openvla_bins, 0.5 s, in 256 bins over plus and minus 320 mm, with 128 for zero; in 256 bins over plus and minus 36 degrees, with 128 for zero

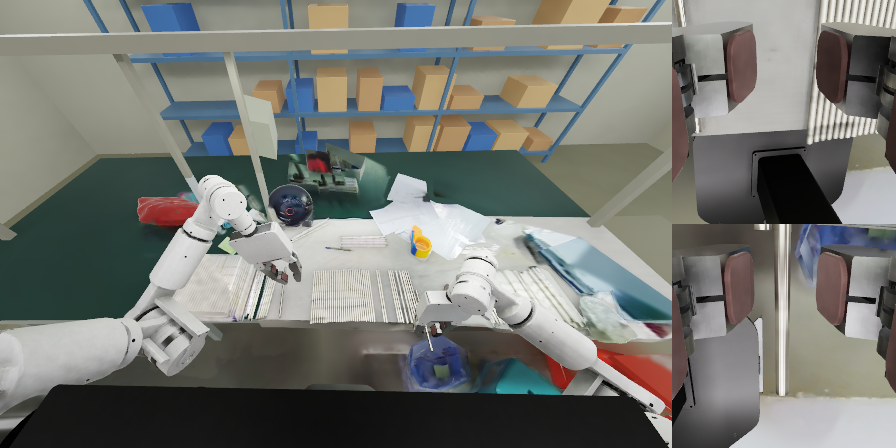R 334 399 844, 1 69 72, 100 2 -3, 44. L -166 206 864, 28 65 70, 96 -21 -19, 44. Base. Camera 886, -1 -69 -73

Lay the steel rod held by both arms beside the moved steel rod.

128 130 129 128 128 127 119 128 128 128 128 128 128 121 128 128 128
